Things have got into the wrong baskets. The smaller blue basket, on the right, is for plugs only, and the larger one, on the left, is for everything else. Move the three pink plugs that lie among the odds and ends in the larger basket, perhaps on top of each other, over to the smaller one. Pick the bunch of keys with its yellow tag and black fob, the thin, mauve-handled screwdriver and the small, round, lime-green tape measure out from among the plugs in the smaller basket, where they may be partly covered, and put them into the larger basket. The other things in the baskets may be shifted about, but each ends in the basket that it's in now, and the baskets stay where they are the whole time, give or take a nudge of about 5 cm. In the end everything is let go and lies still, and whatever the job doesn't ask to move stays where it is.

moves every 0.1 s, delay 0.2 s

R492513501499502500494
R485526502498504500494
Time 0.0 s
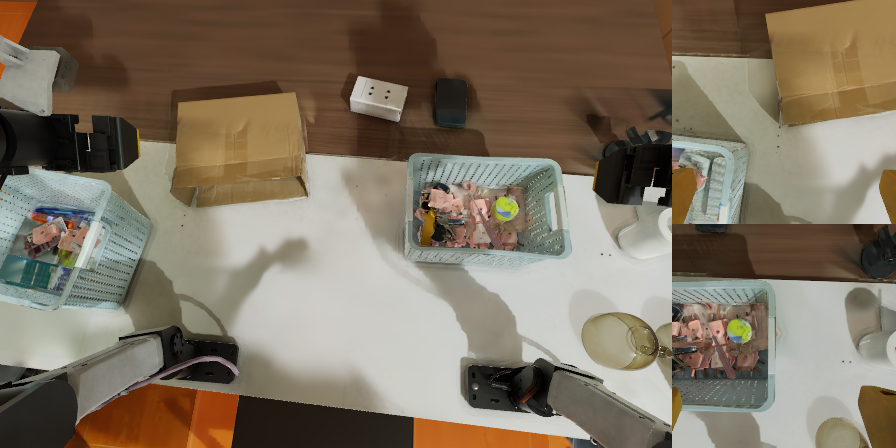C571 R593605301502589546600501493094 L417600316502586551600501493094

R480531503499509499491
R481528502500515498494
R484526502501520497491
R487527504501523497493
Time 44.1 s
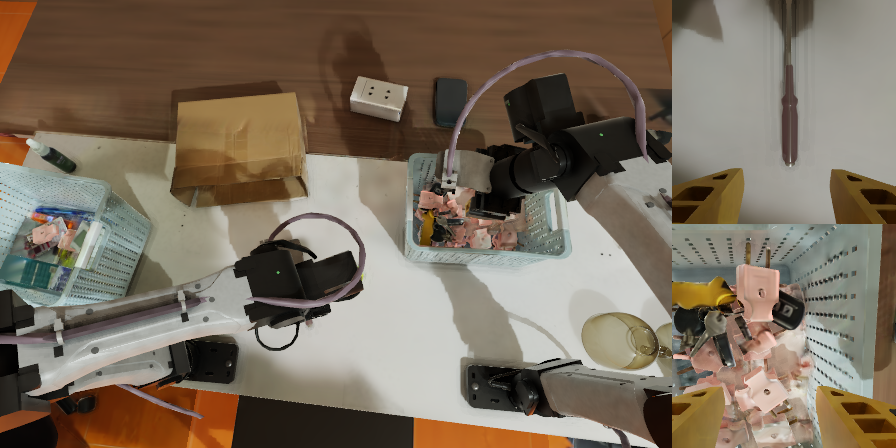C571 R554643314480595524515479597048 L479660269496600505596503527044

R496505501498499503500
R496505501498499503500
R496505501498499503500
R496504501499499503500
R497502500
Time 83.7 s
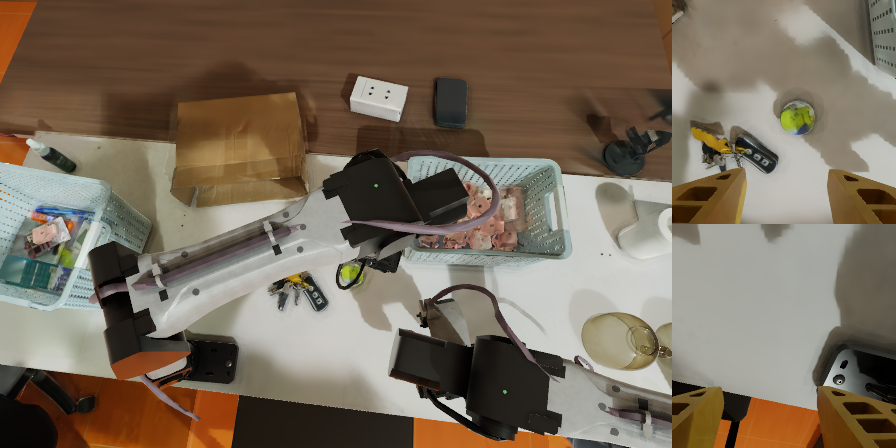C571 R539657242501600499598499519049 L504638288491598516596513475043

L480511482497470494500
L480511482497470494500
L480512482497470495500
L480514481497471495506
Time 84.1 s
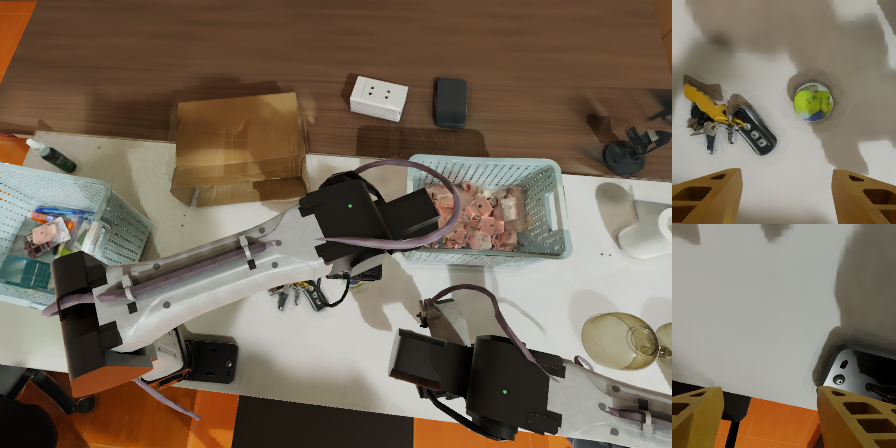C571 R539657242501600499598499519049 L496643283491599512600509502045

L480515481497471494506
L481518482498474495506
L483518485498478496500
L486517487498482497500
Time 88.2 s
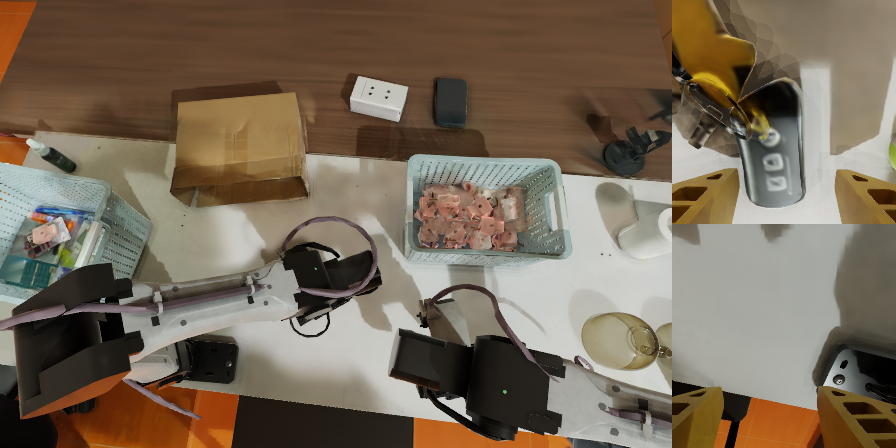C571 R539657242501600499598499519049 L487675272497600505588500548049

L497507499499500503500
L497507500499500503500
L497507500499501503500
L498506500
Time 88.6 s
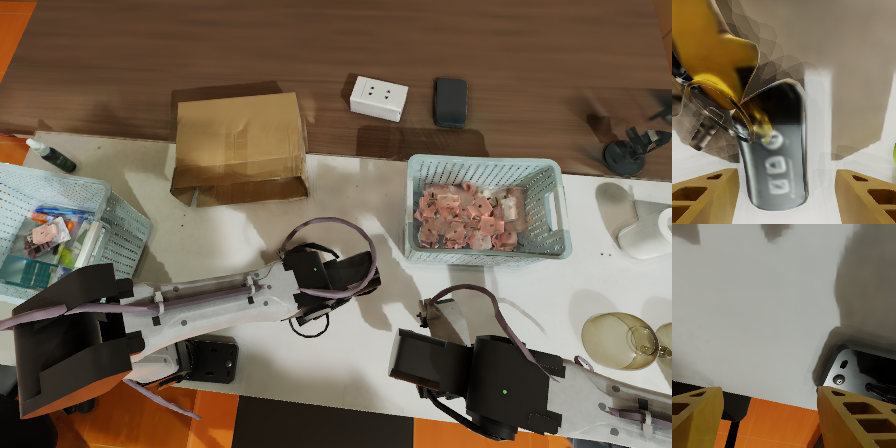C571 R539657242501600499598499519049 L487676272497600505588500548049

L499503500
hold
hold
hold
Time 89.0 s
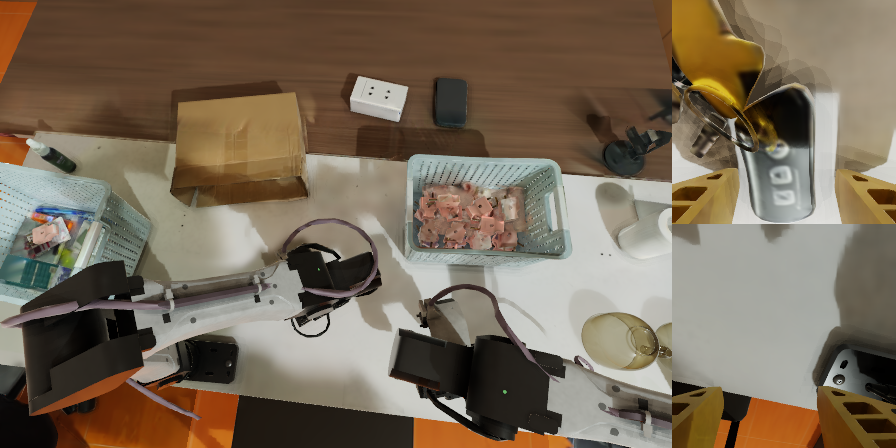C571 R539657242501600499598499519049 L486677272495600504587503548049

L500500500500500500460
L500500501500500500460
L500500500500500500469
L500500500500500500469
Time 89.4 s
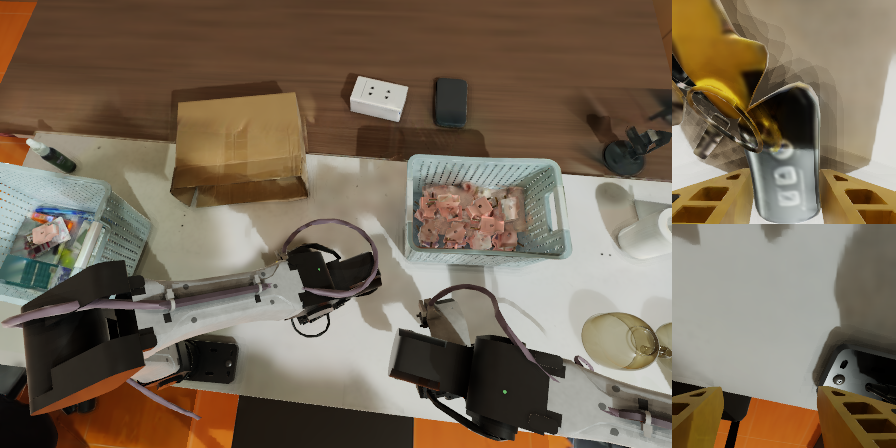C571 R539657242501600499598499519049 L486677272494600504588503548032

L500500500500500500469
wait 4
L504488501501500499490
L507475503501500497490
L513464505502500495490
L519455507504500491490
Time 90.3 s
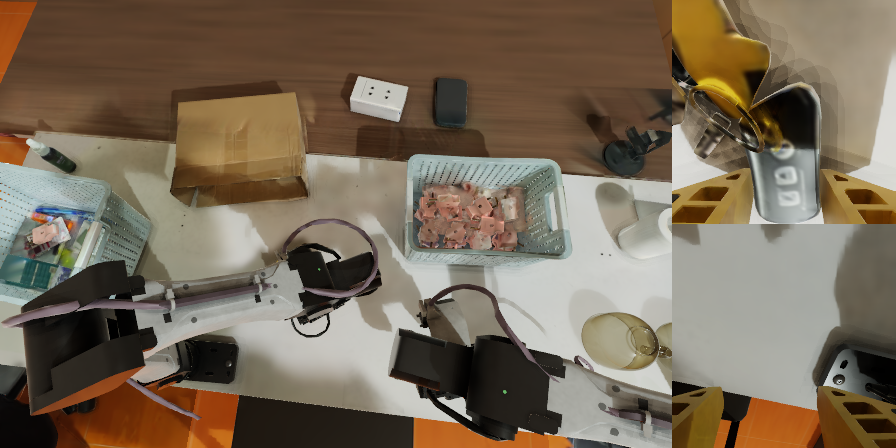C571 R539657242501600499598499519049 L485676272493600504588505548032

L517439505504500491490
L511426501503499492490
L506421500503499493490
L502422499503500494490
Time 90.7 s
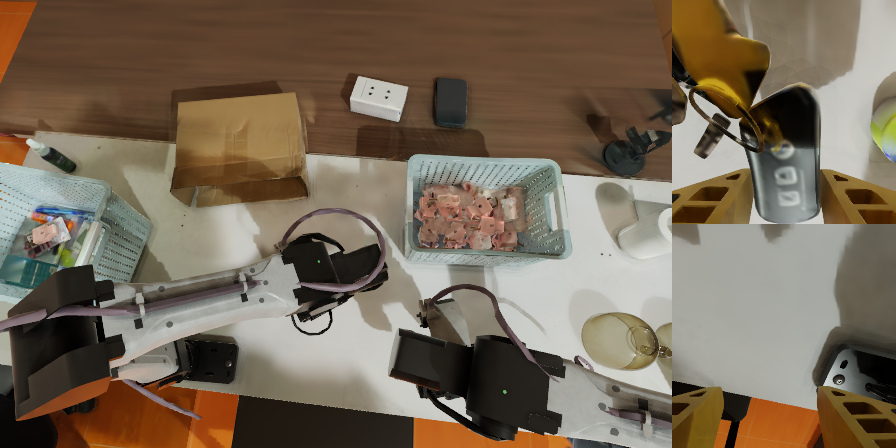C571 R539657242501600499598499519049 L487662272493600504588504548032

L492433500502500495490
L485442501502501496490
L477453502502503496490
L472460505502504496490
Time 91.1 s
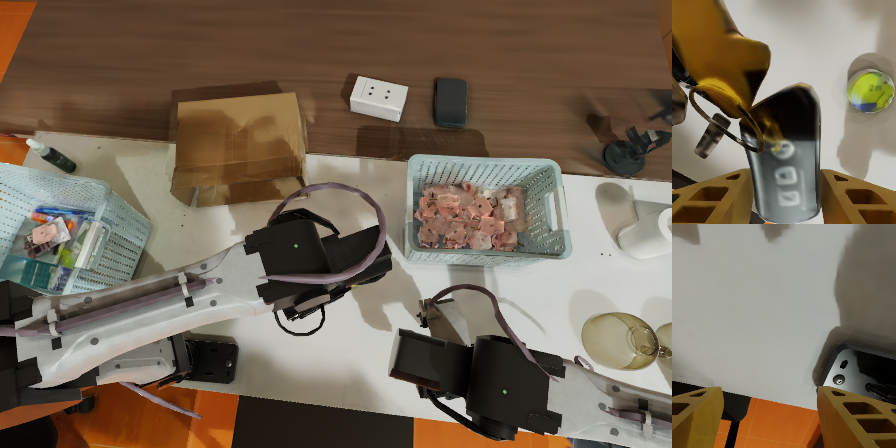C571 R539657242501600499598499519049 L484642271492600503588505547032

L467466507501506496490
L465469507501508496490
L464473508502509494490
L462477507502510494490
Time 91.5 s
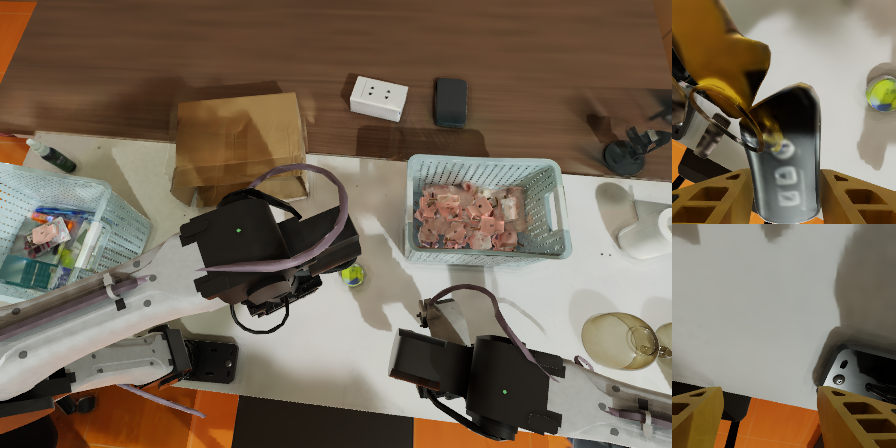C571 R539657242501600499598499519049 L473633272492600502590506544032

L458482506504510494490
L455488504504511495490
L455489503506512494490
L455489503508512495490
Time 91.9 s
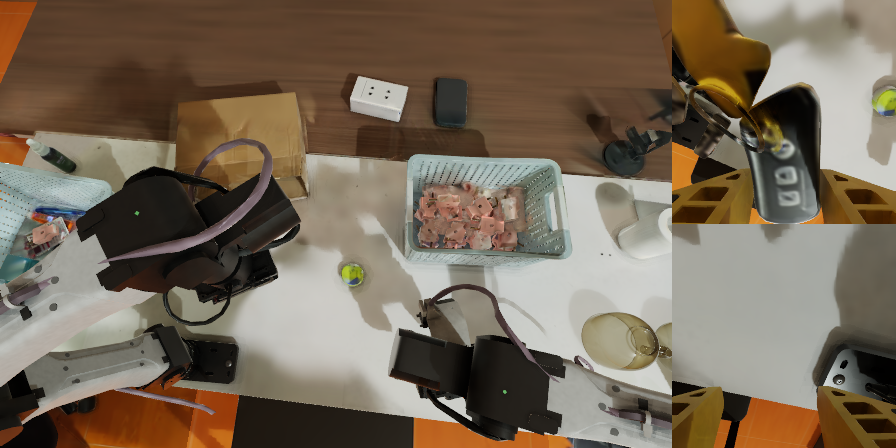C571 R539657242501600499598499519049 L461627276499600506592498538032

L455490503509513496490
L456491503510513498490
L456492502510514501490
L457491502511515503490
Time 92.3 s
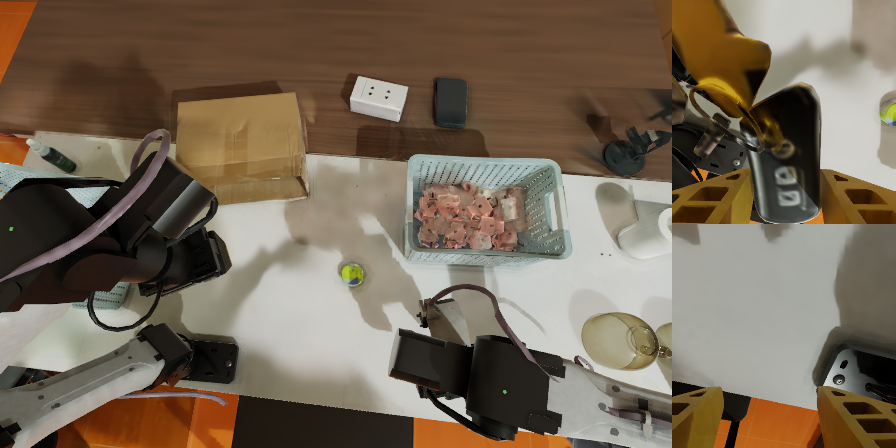C571 R539657242501600499598499519049 L446624278506599515594490533032

L458492501510515506490
L459492501508516509490
L460492501506516511490
L460492502504516512490
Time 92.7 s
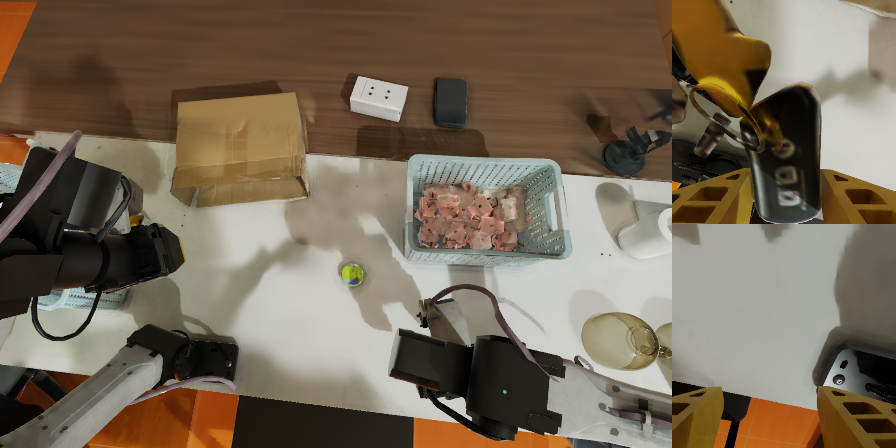C571 R539657242501600499598499519049 L431621281503597525596490526032

L460489502502516512490
L460487503501516512490
L461484505500517512490
L461484506499517511490
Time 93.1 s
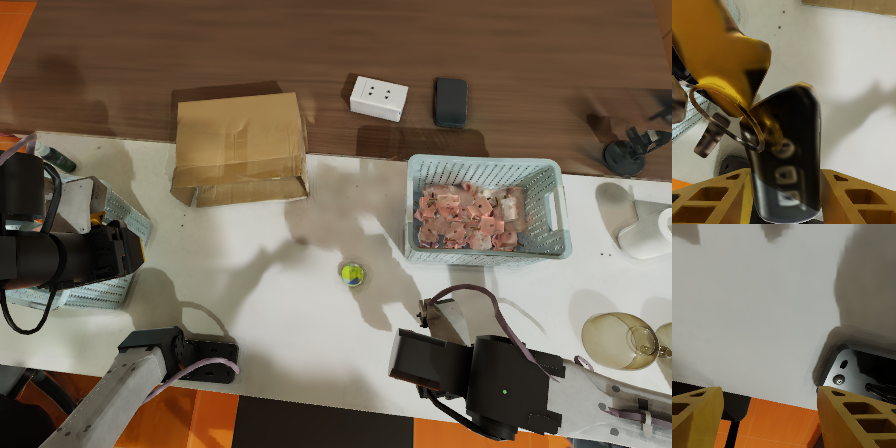C571 R539657242501600499598499519049 L416620281494597525598501519032

L461484506498516510490
L461484506498515509490
L461486506497514507490
L460487506496514506490
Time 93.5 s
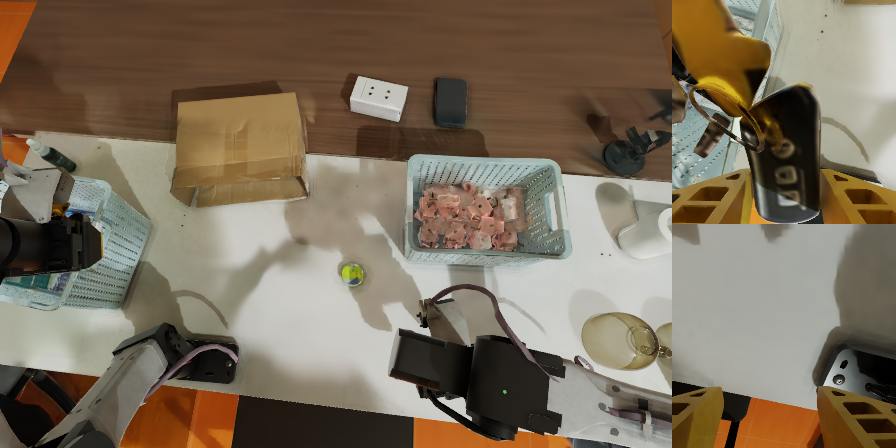C571 R539657242501600499598499519049 L402619284488598519599510509032

L460492507495513504490
L461496507494513502490
L462503506493511499490
L463507505493509497490
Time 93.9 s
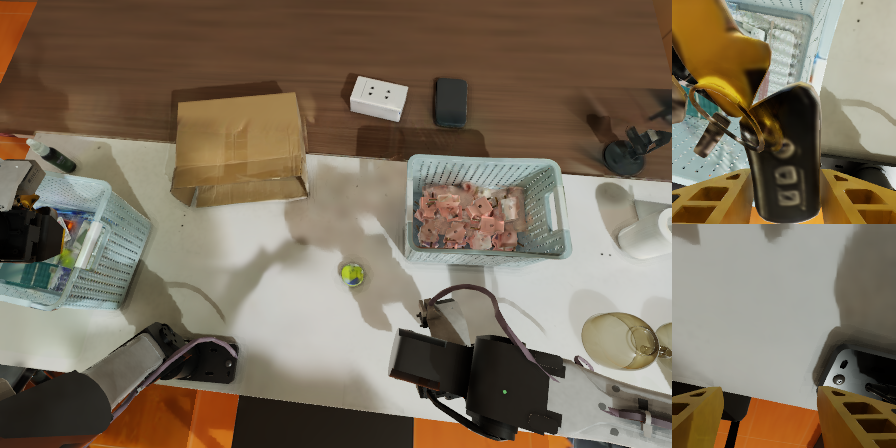C571 R539657242501600499598499519049 L389619286489599511599511498032

L470516503492507494490
L476523502492505492490
L486514501496503496490
L489516501
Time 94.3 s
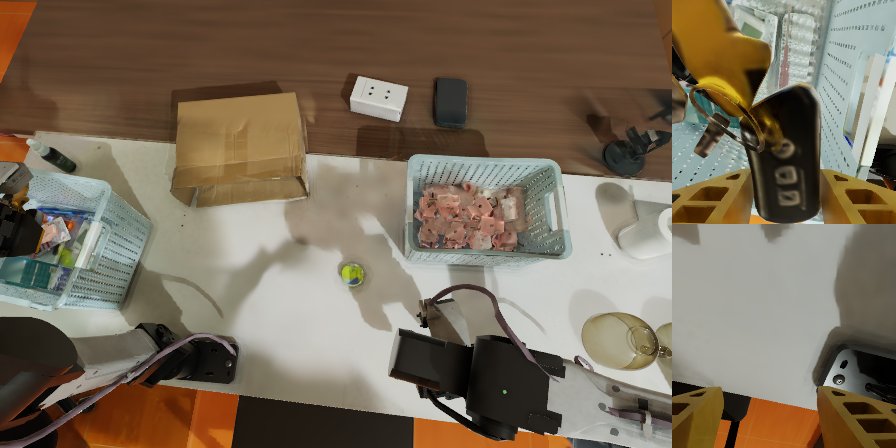C571 R539657242501600499598499519049 L378627287499600499600501491032

L491522500502501503490
L495532497
L499534495
L500534496
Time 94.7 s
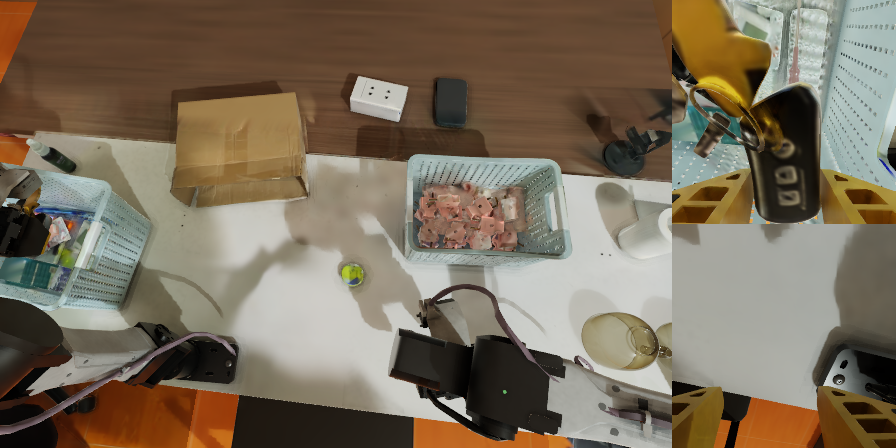C571 R539657242501600499598499519049 L375637289500600498599500488032

L501534496
L501519496
L502517496
L499517498502499502490
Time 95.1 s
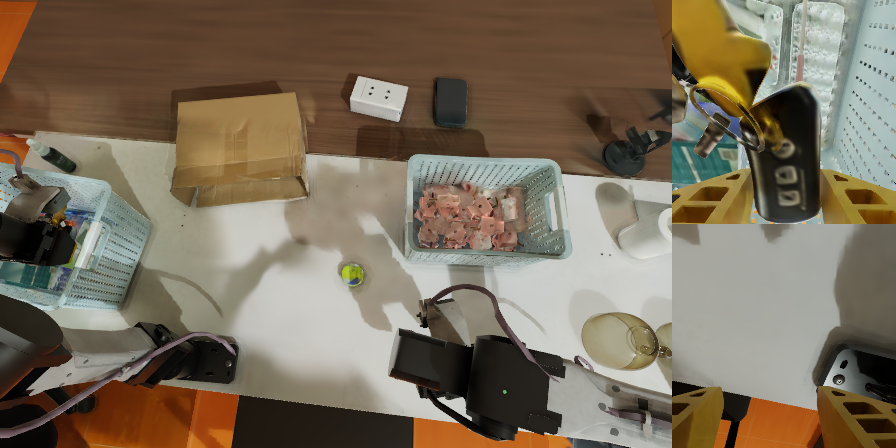C571 R539657242501600499598499519049 L375650288501600496599498488032

L500519497
L500511498
L500509498
L499509499
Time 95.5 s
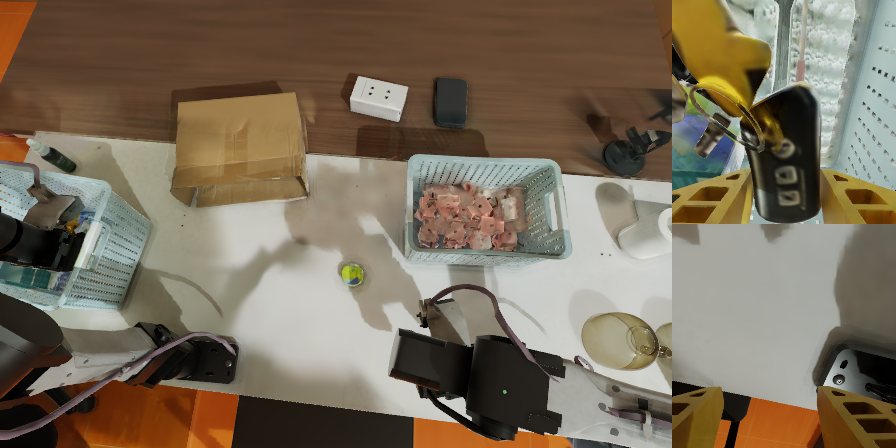C571 R539657242501600499598499519049 L375657288500600497599499488032

L499510498
L499509499
L499509498
L499507498
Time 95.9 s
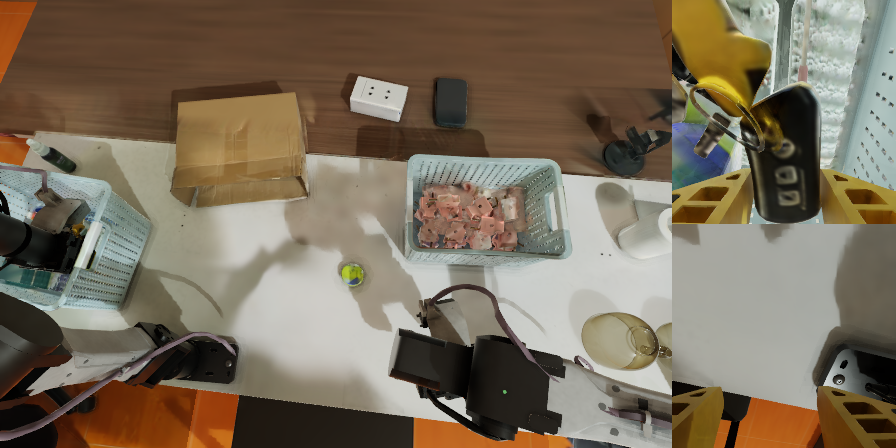C571 R539657242501600499598499519049 L375660288499600498599500488032

L500506499
L500507499
L500507500
L500504499
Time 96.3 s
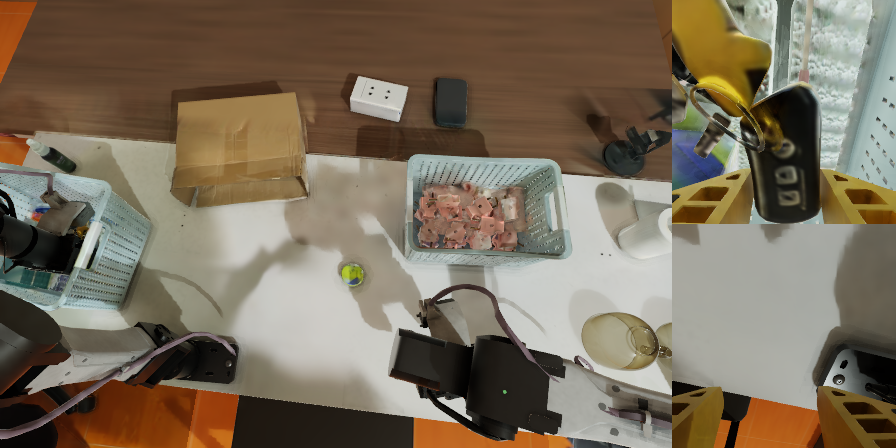C571 R539657242501600499598499519049 L375663288499600498599500488032

hold
hold
hold
L499500500501499500516
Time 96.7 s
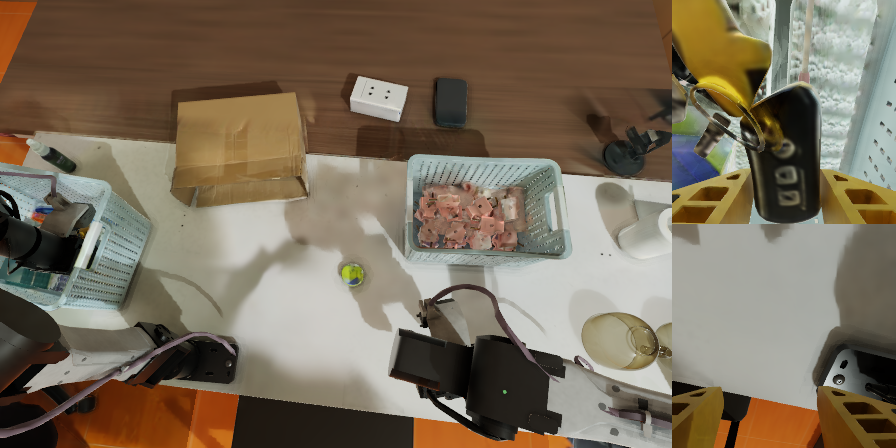C571 R539657242501600499598499519049 L375664288500600498599500488032

L500500500501499500516
L500500500501499500514
hold
hold
hold
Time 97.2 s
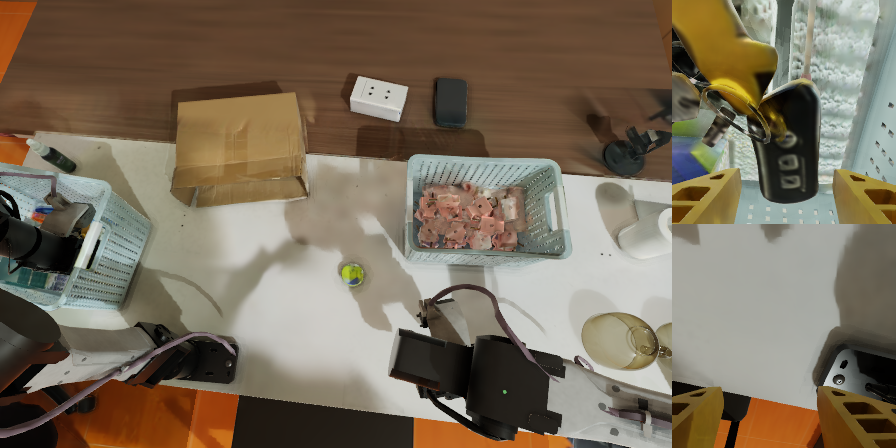C571 R539657242501600499598499519049 L375664288499600498599500488046

L498487501501500501500
L496474503502499502500
L491462507504499504500
L487454511506500507500
L487456511507493505500
L490461507506486502500
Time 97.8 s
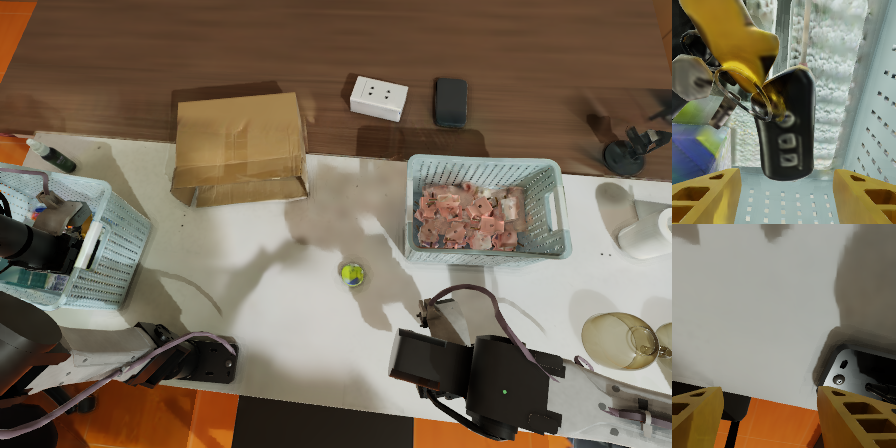C571 R539657242501600499598499519049 L374657288499600499599501489047

L491468507506479501500
L493473508506476500500
L493477509507474500500
L493479509507472499500
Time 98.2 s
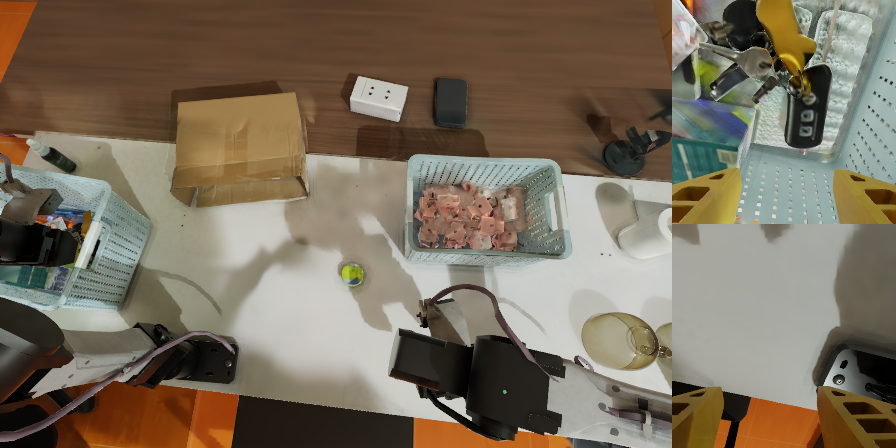C571 R539657242501600499598499519049 L372649289498600502600502505047

L492480509507472499500
L491481510506471499500
L490483511506471499500
L490485511506471499500
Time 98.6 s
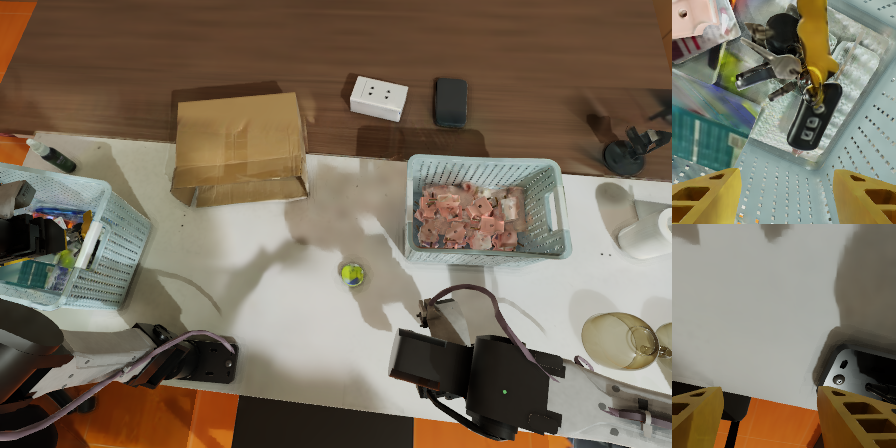C571 R539657242501600499598499519049 L369644290497600507595501532047

L489488511506471498500
L489490511506471498500
L487490513506471499500
L486491514506471501500
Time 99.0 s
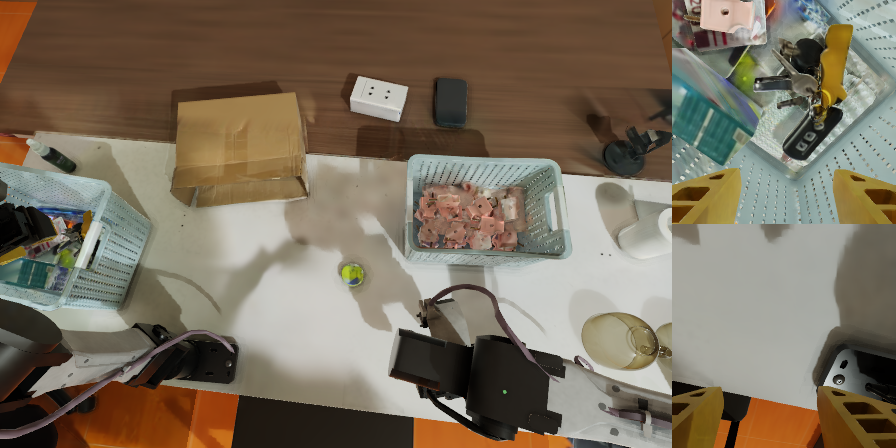C571 R539657242501600499598499519049 L367642292496599511582497557047

L484492515506471502500
L485493515505471501500
L485494514505471501500
L485496513504471502500
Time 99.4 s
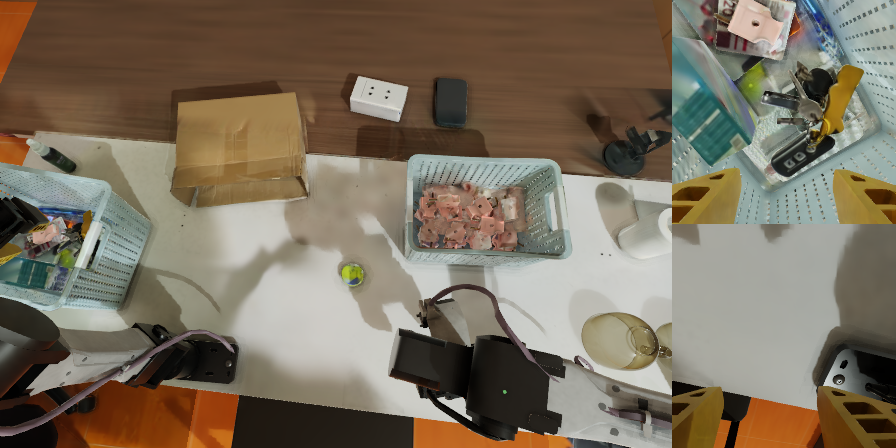C571 R539657242501600499598499519049 L364641295492599514563494578047

L484494513504471503500
L483493514504471504500
L483493514504471504500
L482493514503471504500
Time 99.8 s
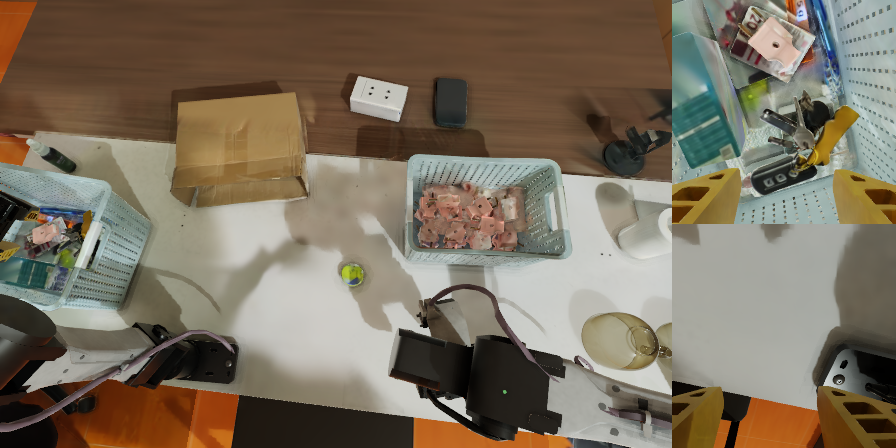C571 R539657242501600499598499519049 L360641297487598515538490592047

L483495513503471504500
L482496513503471505500
L483497511502471505500
L483498511502471506500
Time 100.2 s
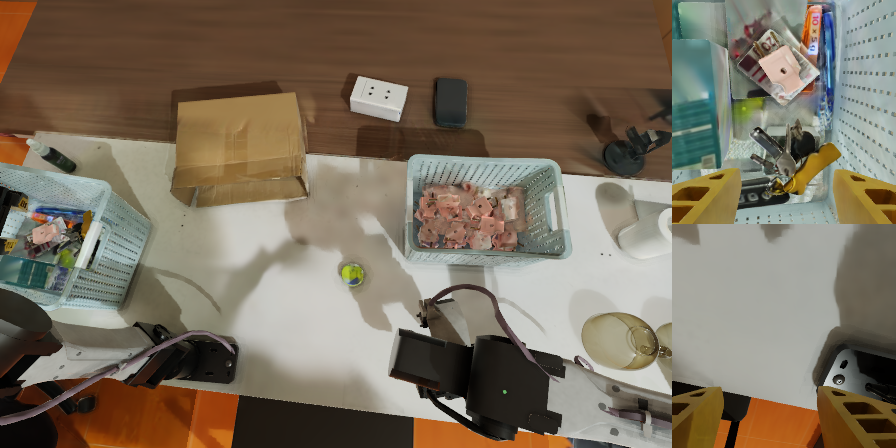C571 R539657242501600499598499519049 L356642300481597514511488599047

L484502510501471506500
L485505509500471505500
L487509506499477504500
L489510505499484504500
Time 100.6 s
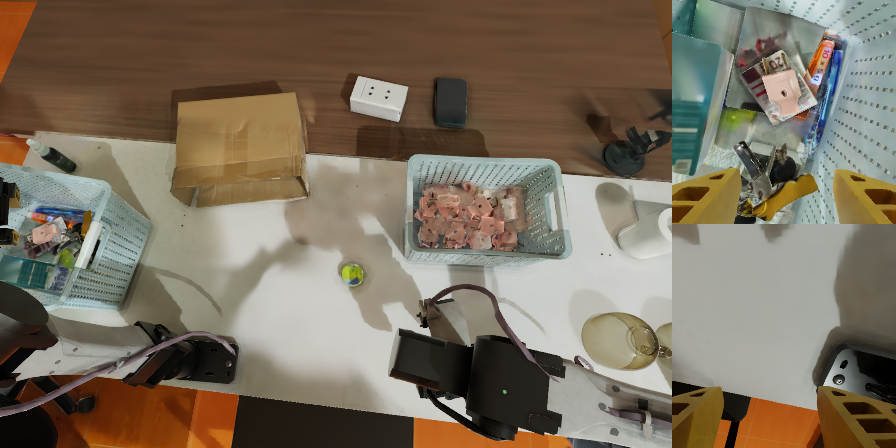C571 R539657242501600499598499519049 L353644302476597509484487598047

L492508503499490504500
L496510501497494502500
L499513500496496500500
L499514500496497500500
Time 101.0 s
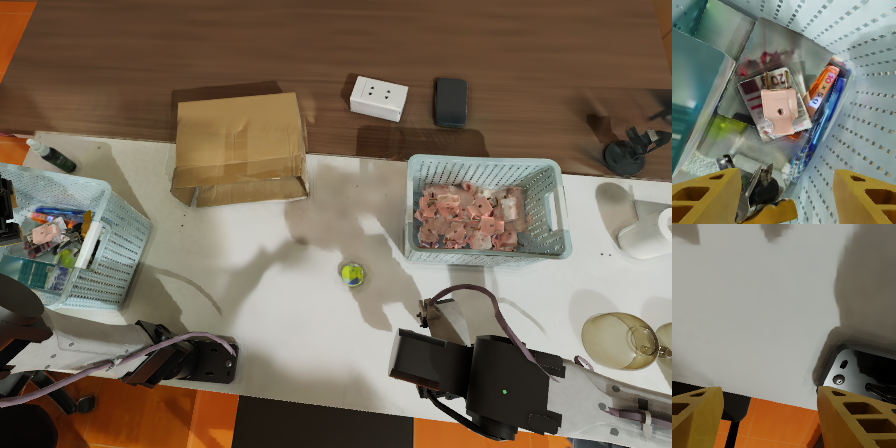C571 R539657242501600499598499519049 L350647303472596507471485594047

L499513500496497501500
L499513500496498501500
L499511500496498501500
L500509500496499500500
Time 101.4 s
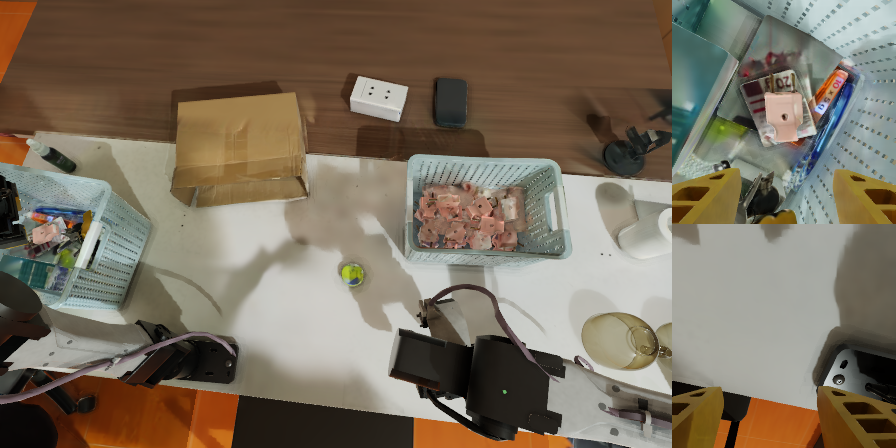C571 R539657242501600499598499519049 L350650303472596505468486593047

L501506501496500501500
L501504501497500501500
L500504501497500501500
L500504501497500501500
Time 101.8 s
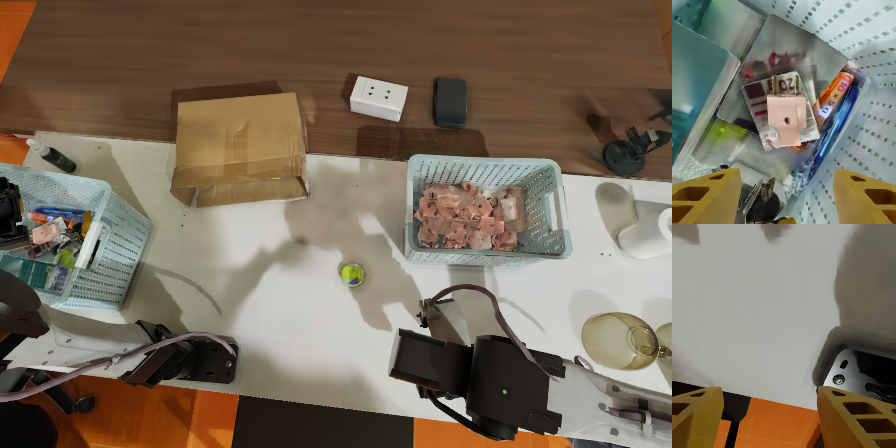C571 R539657242501600499598499519049 L350651303473596504467486593047

L500503501
hold
hold
hold
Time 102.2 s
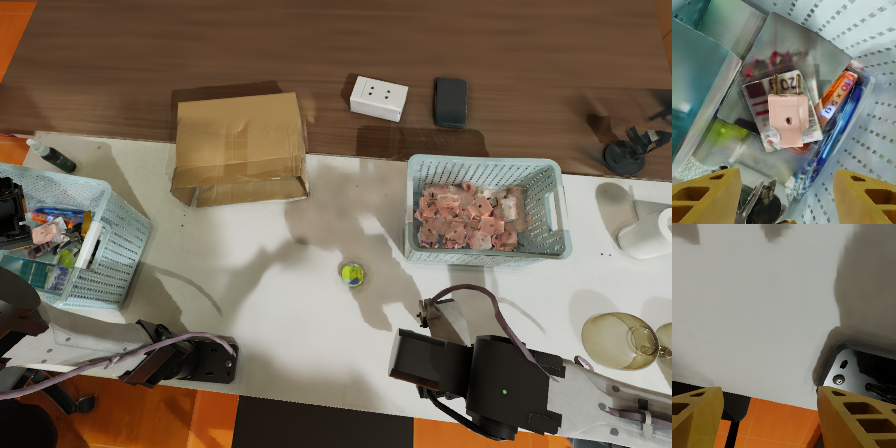C571 R539657242501600499598499519049 L350652303472596502467488594047

hold
hold
hold
L494511501
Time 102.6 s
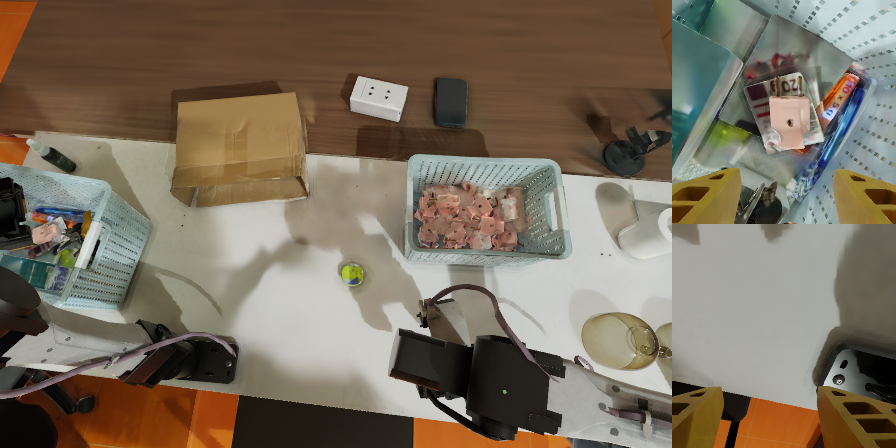C571 R539657242501600499598499519049 L350652303472596501467489594047

L489521500
L491522498499499499500
L496525494498499497500
L494522494
L494521494
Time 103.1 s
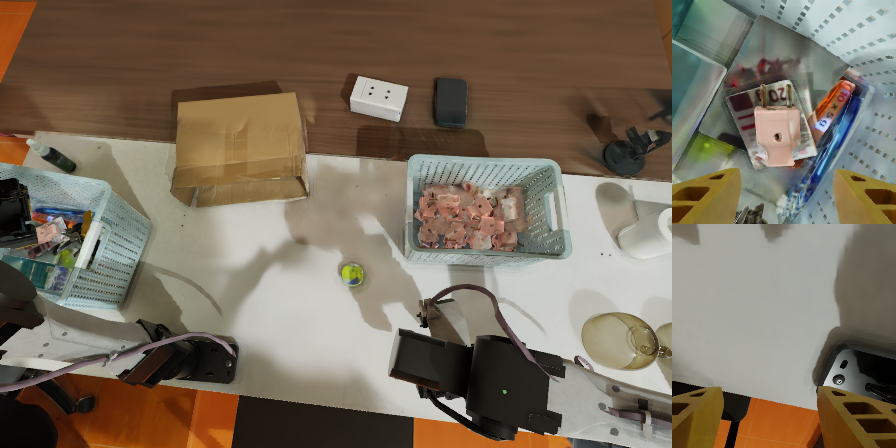C571 R539657242501600499598499519049 L347658305471596502467488593047

L497516493
L498513494
L497512495
L497513495
